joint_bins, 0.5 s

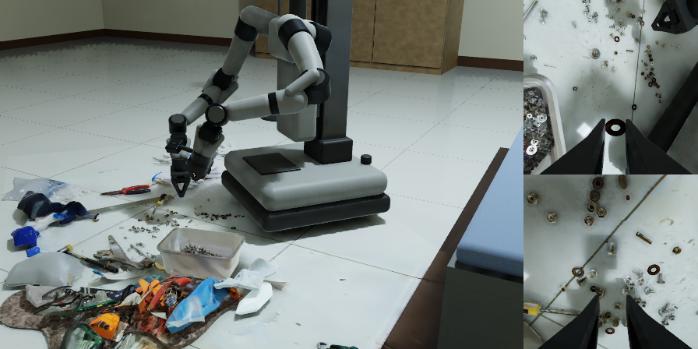R joints -18 22 -42 -78 -81 -42 -62, 444 -70 98, 1 1 -100, 20 98 1, 22. L joints -19 59 -28 -106 38 53 -49, 457 206 259, 2 -61 -79, -65 -61 45, 16. Torso joints 78. Base. Camera 882 1847 879, -34 -87 -34, -93 36 0

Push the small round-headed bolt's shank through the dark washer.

130 125 130 132 124 126 130 65 130 126 129 130 127 127 126 29 105 128 128 128
